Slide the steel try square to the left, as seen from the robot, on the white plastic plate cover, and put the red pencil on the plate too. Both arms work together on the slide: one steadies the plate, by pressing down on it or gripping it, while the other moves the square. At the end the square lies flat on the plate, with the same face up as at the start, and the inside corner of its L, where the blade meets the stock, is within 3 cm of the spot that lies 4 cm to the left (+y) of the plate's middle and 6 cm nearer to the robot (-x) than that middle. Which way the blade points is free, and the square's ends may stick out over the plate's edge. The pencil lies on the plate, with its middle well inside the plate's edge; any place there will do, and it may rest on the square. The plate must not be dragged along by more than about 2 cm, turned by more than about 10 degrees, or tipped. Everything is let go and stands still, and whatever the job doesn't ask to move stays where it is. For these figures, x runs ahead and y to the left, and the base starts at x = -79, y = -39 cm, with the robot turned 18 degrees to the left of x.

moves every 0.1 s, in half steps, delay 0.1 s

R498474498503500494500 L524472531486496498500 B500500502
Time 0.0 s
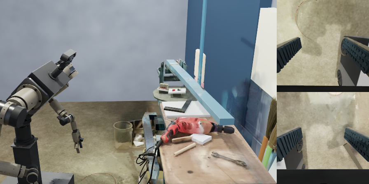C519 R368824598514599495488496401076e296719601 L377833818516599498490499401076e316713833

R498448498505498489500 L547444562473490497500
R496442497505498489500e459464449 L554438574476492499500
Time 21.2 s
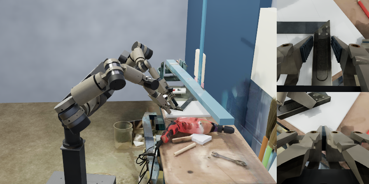C519 R547682680552576538559500419000e469592605 L558682700555579471454500411036e499605783

L501500526500508500490
L502500528500506500490
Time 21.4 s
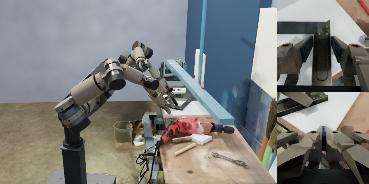C519 R547682680552576538559500419000e469592605 L558682703554579470451500413036e500604787

L502502528500506500490
L500502518
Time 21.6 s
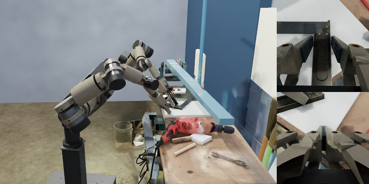C519 R547682680552576538559500419000e469592605 L558682706553579468449500414036e501603790

L500500518500504500490
L501500524500508500490
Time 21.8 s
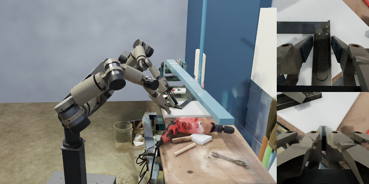C519 R547682680552576538559500419000e469592605 L558682708553579468448500415036e501603794

L502500518
L503502520500504500490
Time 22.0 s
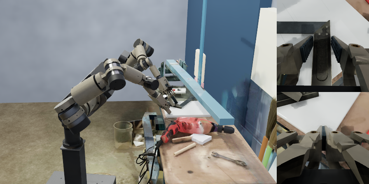C519 R547682680552576538559500419000e469592605 L559681710552579466446500416036e502603797

L501502526502506500490
L500500518
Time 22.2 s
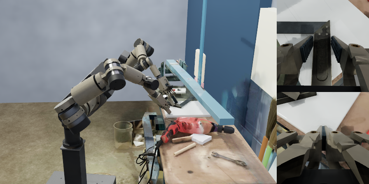C519 R547682680552576538559500419000e469592605 L559682713551579466444500417036e502603800

L500500518500504500490
L501500524500508500490
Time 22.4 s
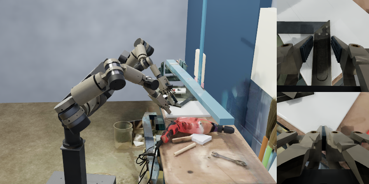C519 R547682680552576538559500419000e469592605 L559681715551579465443500418036e503603803

L500502516
L500502514
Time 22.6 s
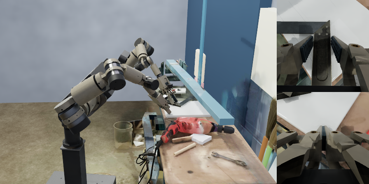C519 R547682680552576538559500419000e469592605 L559681717550579464441501419036e503603805

L500500518
L502502514
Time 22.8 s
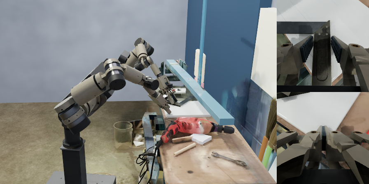C519 R547682680552576538559500419000e469592605 L558682719550579464441500419036e503603807

L501502510
L501502506500500500516
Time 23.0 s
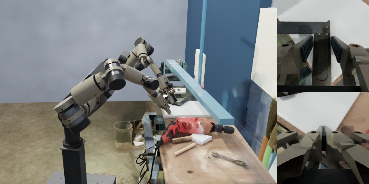C519 R547682680552576538559500419000e469592605 L559682720550579464441500419036e503603808

L502502502500500500516
L500502500500500500513
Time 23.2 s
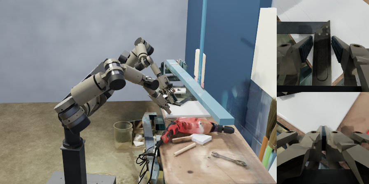C519 R547682680552576538559500419000e469592605 L559682720550579464441500419048e503603809

hold
hold
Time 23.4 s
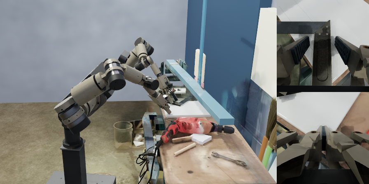C519 R547682680552576538559500419000e469592605 L559682720550579464441500419050e503603809

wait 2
L494490501500500500507
L488480504500500500507
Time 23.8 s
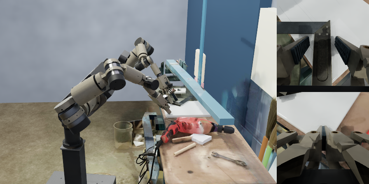C519 R547682680552576538559500419000e469592605 L558681720550579464441500419052e503602809

L486478504500500500505e496496513
L486478504e496496513
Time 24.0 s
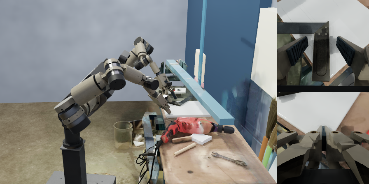C519 R547682680552576538559500419000e469592605 L557678721550579464441501419057e502601810

L484480504
L486482504
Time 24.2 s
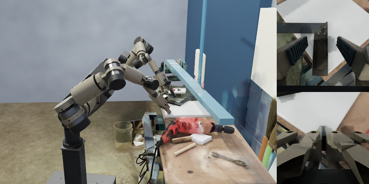C519 R547682680552576538559500419000e469592605 L555676721550579464441500419057e501601811

L486482504
L483484506
